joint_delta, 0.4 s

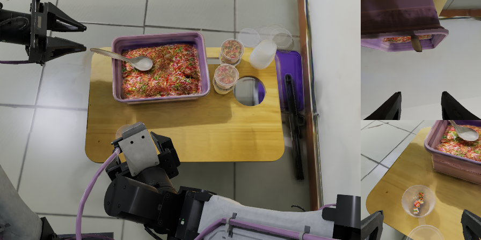R joints 73 88 33 10 39 32, 200 70 88, 76 35 -56, 42 -91 0, 75. L joints 13 129 104 -85 63 -64, 408 173 152, 6 -90 -43, 100 3 7, 38. Camera 55 2 717, 30 -3 -95, -4 -100 2

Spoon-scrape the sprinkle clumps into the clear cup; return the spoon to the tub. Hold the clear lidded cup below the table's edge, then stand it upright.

R509491512482518513501 L507488501505500499501
